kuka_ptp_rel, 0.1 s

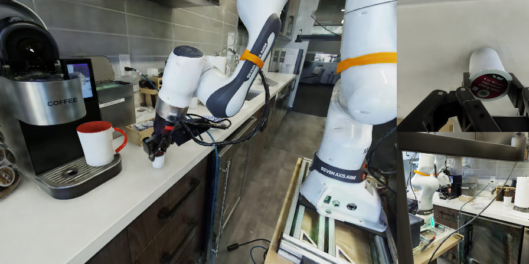R joints 7 10 18 -139 -50 163 72, 485 249 42, 34 -1 -94, 5 100 0, 44. Camera 88 642 376, 48 -78 -41, -83 -55 6

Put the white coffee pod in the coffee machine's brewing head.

PTP_REL {A1 -0.32, A2 -0.77, A3 0.39, A4 -0.37, A5 1.15, A6 -0.19, A7 -1.10}
GRIP(3.3)
